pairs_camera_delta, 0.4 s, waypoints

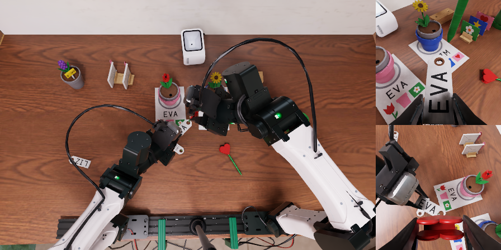R 22 -31 666, -66 0 75, 25 -95 21, 40. L -38 30 794, 58 -44 69, 73 65 -20, 27. Camera 926, 3 -33 -94

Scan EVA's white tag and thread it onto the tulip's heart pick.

R: position x=-6 y=+0 z=+24 rotation rx=-3.0 ry=+1.8 rz=-0.7 grip=-40 | L: position x=-2 y=+10 z=+4 rotation rx=-0.2 ry=-0.1 rz=+0.1 grip=-27
